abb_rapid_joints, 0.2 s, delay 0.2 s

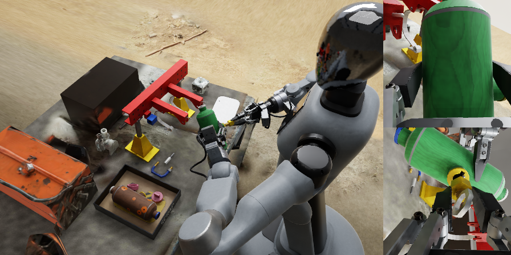R joints -108 17 25 134 -40 5 14, 317 -69 228, 61 78 -15, 25 0 97, 24. L joints 155 25 -81 -132 -80 -24 -14, 392 2 236, 58 -79 -21, -72 -61 33, 76. Camera 40 778 1189, 32 -58 -75, -87 -49 1
T_ROB_R: MoveAbsJ [-107.5,16.7,25.4,134.4,-40.4,5.2,14.4], vmax, fine, tool0;
T_ROB_R: g_MoveTo 23.9;
T_ROB_L: MoveAbsJ [154.9,25.0,-81.1,-131.7,-80.3,-24.1,-13.6], vmax, fine, tool0;
T_ROB_L: g_MoveTo 75.9;

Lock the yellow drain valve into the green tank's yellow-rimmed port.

T_ROB_R: MoveAbsJ [-107.0,16.5,25.4,134.4,-39.5,5.5,13.6], vmax, fine, tool0;
T_ROB_R: g_MoveTo 0.0;
T_ROB_L: g_MoveTo 34.8;
